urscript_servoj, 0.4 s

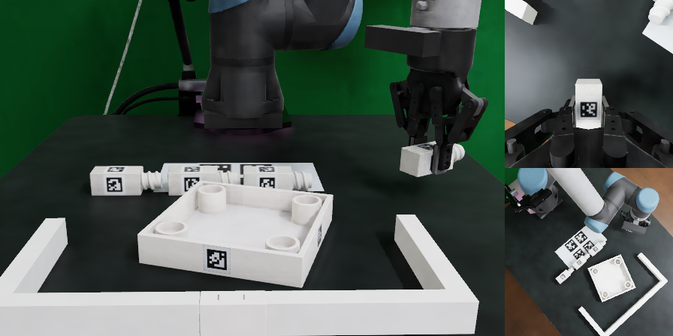R joints -168 -80 132 -142 -90 74, 376 220 57, -1 0 -100, -88 -48 1, 28. Camera 1064 -34 270, -95 5 -31, 5 100 1
servoj([-2.9246, -1.3966, 2.3027, -2.4716, -1.5702, 1.2915])
rq_move(170)

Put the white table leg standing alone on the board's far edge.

servoj([-2.9352, -1.4114, 2.3118, -2.4681, -1.5702, 1.2992])
rq_move(255)
